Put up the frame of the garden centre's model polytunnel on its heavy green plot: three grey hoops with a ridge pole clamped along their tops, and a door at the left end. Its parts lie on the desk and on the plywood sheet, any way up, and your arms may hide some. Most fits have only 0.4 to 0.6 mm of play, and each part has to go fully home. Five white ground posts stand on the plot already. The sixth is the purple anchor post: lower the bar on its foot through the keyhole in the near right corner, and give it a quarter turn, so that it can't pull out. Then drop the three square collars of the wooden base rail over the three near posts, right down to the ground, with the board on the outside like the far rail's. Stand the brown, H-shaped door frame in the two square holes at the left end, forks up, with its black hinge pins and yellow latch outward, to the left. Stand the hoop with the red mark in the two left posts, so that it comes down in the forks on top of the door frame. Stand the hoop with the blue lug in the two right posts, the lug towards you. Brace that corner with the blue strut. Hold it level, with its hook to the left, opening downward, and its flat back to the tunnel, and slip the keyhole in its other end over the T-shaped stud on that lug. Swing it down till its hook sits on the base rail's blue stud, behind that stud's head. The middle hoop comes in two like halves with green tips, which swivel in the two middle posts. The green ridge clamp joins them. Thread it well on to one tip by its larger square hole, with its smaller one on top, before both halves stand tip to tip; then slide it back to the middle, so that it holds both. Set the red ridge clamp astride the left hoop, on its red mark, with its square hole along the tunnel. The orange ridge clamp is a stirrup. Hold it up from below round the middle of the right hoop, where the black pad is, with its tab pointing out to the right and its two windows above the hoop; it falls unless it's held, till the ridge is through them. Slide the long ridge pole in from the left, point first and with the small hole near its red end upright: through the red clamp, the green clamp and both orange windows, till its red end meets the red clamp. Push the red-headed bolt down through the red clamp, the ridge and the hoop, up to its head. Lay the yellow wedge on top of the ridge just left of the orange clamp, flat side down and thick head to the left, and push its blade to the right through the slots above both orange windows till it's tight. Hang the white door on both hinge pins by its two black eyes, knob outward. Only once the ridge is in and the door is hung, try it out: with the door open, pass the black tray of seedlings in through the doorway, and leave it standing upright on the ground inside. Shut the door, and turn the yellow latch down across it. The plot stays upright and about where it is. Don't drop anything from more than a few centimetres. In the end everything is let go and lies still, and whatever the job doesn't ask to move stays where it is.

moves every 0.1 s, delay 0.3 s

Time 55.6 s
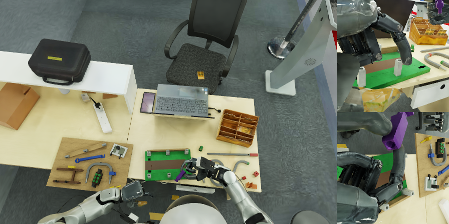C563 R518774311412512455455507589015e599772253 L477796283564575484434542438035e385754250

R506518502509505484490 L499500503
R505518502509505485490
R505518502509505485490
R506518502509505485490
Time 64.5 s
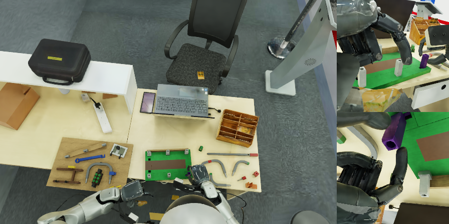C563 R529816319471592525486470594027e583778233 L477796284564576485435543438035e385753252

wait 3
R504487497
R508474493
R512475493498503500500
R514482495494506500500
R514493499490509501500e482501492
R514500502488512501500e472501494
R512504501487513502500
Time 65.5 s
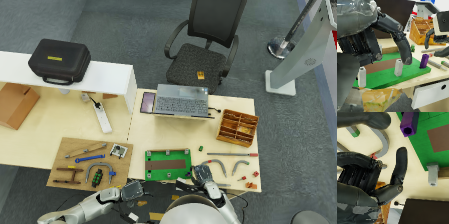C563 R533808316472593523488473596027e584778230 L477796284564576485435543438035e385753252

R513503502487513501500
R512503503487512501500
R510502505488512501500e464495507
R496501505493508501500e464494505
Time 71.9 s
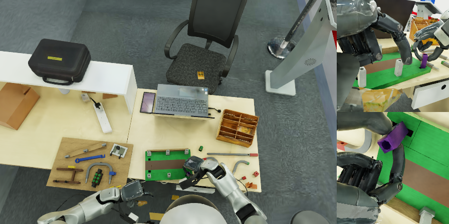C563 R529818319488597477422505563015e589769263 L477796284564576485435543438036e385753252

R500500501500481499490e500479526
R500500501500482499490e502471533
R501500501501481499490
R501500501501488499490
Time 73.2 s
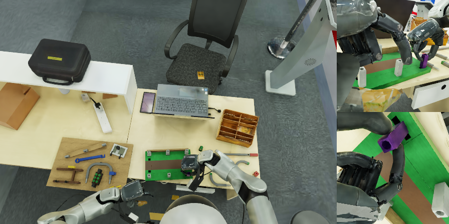C563 R529818319501597475401505516015e589750285 L477796284564576485435543438036e385753252

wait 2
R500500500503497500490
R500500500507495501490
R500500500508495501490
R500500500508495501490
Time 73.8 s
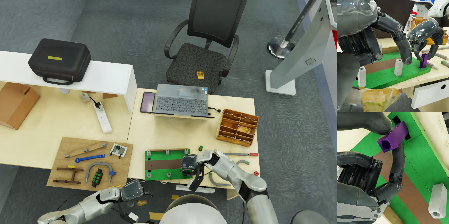C563 R529818319502597477401505513015e590749286 L477796284564576485435543438036e385753252

R500500500509495501490e507511490
R500500500509495501490e507512488
R500501499508496502490
R500501499508495502490
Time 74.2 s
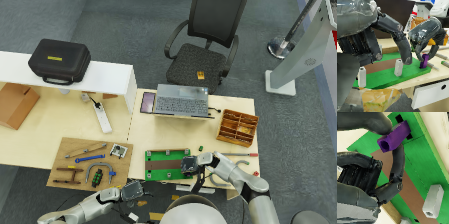C563 R529818319503599489400503506015e592750285 L477796284564576485435543438036e385753252

R500501500505497501490
hold
hold
hold
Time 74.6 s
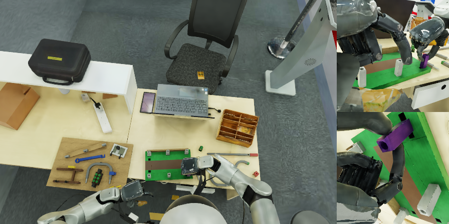C563 R529818318501600500400501499015e595753282 L477796284564576485435543438036e385753252

R500500500502497500490
R500500500504494500490
R500501500503496500490
hold
hold
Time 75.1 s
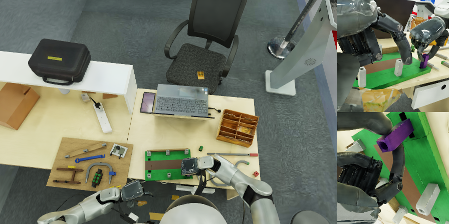C563 R529818319500600503400501496015e595753282 L477796284564576485435543438036e385753252

hold
R500501500500500499521
R500501500500500499521
R500500499500500500513
hold
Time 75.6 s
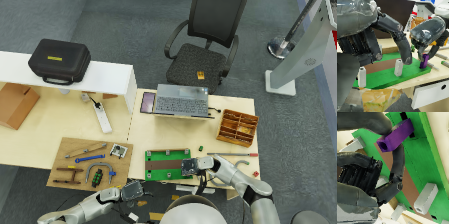C563 R529818319500600505400500494015e595752282 L477796284564576485435543438036e385753252

hold
hold
hold
hold
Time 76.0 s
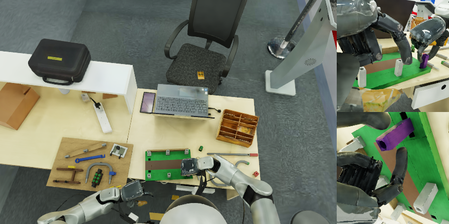C563 R529817318500600505400501494027e596752282 L477796284564576485435543438036e384752252

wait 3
R500491500 L489501510499495504500
R500482499 L478503520498491507500
R500477501 L474504523498490508500
R502478497501501501511 L474504523498490508500
R503477492502501502511e519502491 L473503524498489508500
R504479490502501503506e519504489 L474503523499490508500
R506482480503503505500 L474503522499491508500
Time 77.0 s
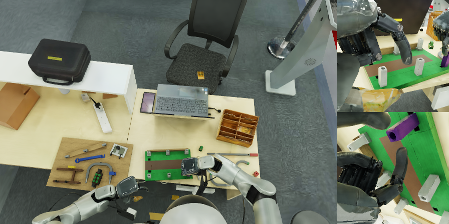C563 R529811317500600504400500494029e599751282 L469798291559580490439535429036e381749252

R510483473504505507500 L474503523498490509500
R511485470504504507500 L474503523498490508500
R511485470504504507500 L474503523499490508500
R510483469504505507500 L473504524498489509500
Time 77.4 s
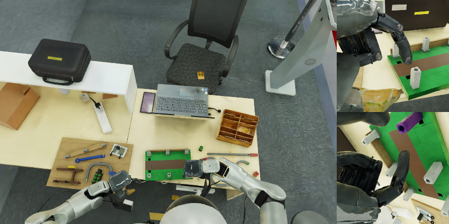C563 R531802312495599509400495498035e608751277 L459799301550586496447527419036e377744252

R510484470503505507500 L474503524498490508500
R510485470503504507500e522504466 L474503524499490508500
R511484470504504508500e522503463 L474503524499489508500
R510485469503504507500 L475503523498490507500
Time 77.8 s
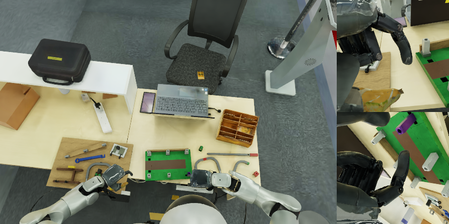C563 R535795299485598516401484504035e621752265 L449801310540592500457519412036e375741253

R506493482502502504500 L474503524498490508500
R502499494 L473502526499489509500
L475501524499490508500
L475502524498490507500
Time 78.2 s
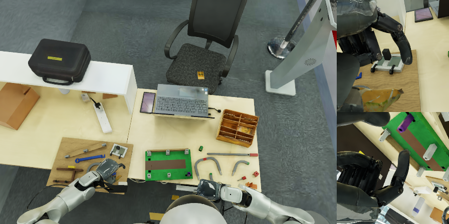C563 R539789288476595522404474509035e629752253 L438802319530596502469512406036e374739254

L474503525498489508500
L477502524499490507500
L478501524499490507500e506506506
Re498504497 L475502525498490508500
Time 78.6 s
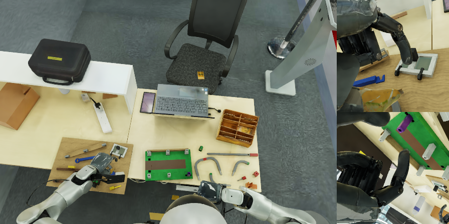C563 R540789287476594522404473509035e630752252 L427804329517598503483506402036e374738256

Re498504497 L478504523498490507500
L478502524499490507500
L477501526499490507500
L477501525499490507500
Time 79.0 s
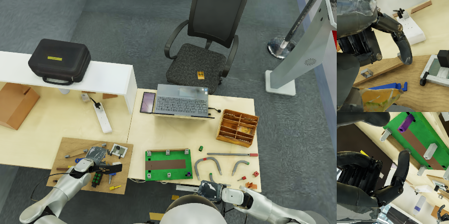C563 R540789288476594523404473509035e630752252 L417805339506600502498502400036e377740260

L478501525499490507500
L479502525499490507500
L481501523499491507500
L489500515499495504500
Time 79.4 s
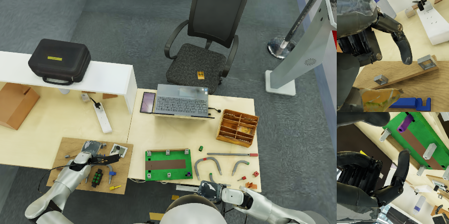C563 R540789288476594523404473509035e630752251 L406807348495600499513500401036e380741265

L493505510500497502500
L491510508500497503500
L493510507499497502500
L496507506500498501500
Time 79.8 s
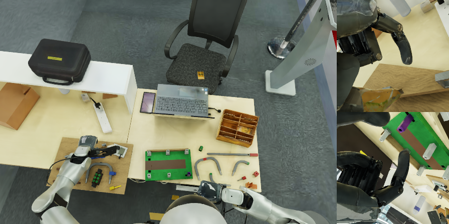C563 R540789288476594523404473509035e630752251 L399808356487599497523500403036e384742270

L496505505500498502500
L497505504
L497504504
L497503503500499501500
